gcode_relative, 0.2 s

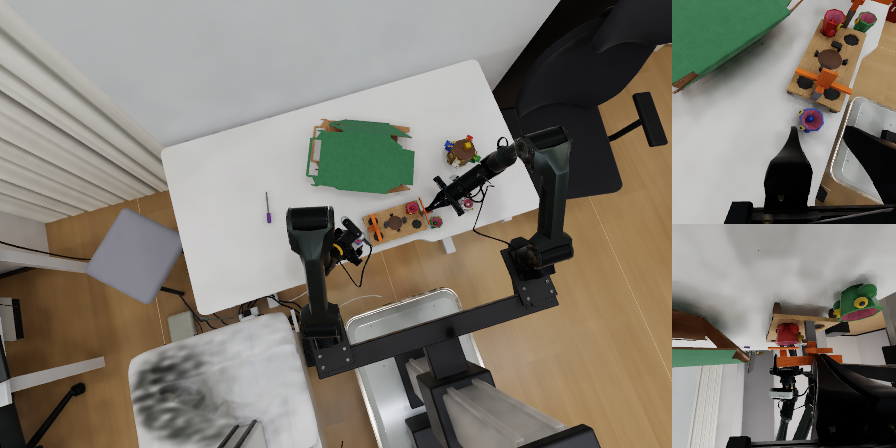R 236 -130 88, -20 79 -58, -97 -25 1, 0. L 212 144 78, 27 -53 -81, -89 -45 0, 58. Camera 42 257 1255, 20 -6 -98, -29 -96 0

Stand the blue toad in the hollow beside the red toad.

T2 G91 G1 X0.0 Y0.0 Z-0.3 A0.0 B0.0 C0.0 S58.1
